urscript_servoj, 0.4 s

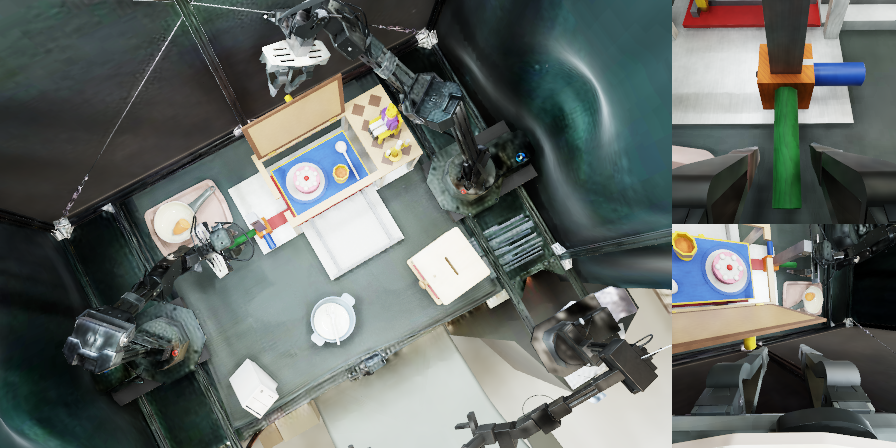R joints -57 26 -60 33 106 50, 331 -100 398, -10 55 -83, 5 83 55, 31. L joints 43 0 60 -103 27 137, 151 168 40, 2 -71 -71, -100 -2 -1, 35. Camera -109 9 1459, 12 -7 -99, -48 -88 0
servoj([-0.9937, 0.4518, -1.0557, 0.5741, 1.8455, 0.8654]) # right
rq_move(127) # right
servoj([0.7517, 0.0050, 1.0493, -1.7919, 0.4746, 2.3921]) # left
rq_move(110) # left

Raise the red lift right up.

servoj([-0.8204, 0.3601, -1.0542, 0.4219, 1.8081, 0.9803]) # right
rq_move(126) # right
servoj([0.7467, 0.0081, 1.0511, -1.7796, 0.4748, 2.3774]) # left
rq_move(107) # left
